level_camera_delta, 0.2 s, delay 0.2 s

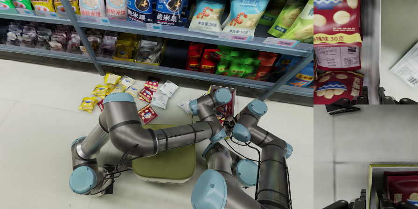R 435 934 308, 0 100 0, -97 0 23, 18. L 317 902 481, 9 92 38, -97 0 23, 17. Camera 1003, -2 89 46, 100 2 0

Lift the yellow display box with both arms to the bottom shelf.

R500502500500499501493 L500502501500500500492
